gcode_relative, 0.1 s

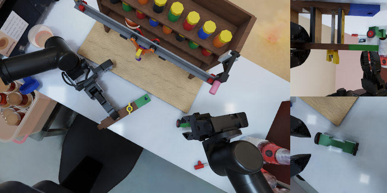R 355 -274 110, -16 5 -99, -79 -60 10, 34. L 268 -10 86, -38 -93 1, 1 1 100, 12. Camera 303 -47 840, 12 -4 -99, 47 -88 9

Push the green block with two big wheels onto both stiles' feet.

T1 G91 G1 X5.2 Y-9.2 Z-6.7 A0.4 B-0.5 C-2.7 S35.0
T2 G91 G1 X0.0 Y0.0 Z0.0 A0.0 B0.0 C0.0 S0.0
